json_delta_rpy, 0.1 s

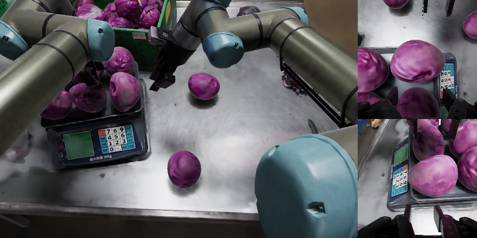R 532 136 245, -9 52 -85, 99 16 0, 37. L 530 294 261, 4 -17 -98, -98 -20 0, 70. Camera -6 15 859, 55 6 -83, 6 -100 -3

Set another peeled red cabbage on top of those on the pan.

{"right": {"position": {"x": -19.1, "y": -20.7, "z": -8.3}, "rotation": {"roll": -1.1, "pitch": 0.0, "yaw": -1.8}}}
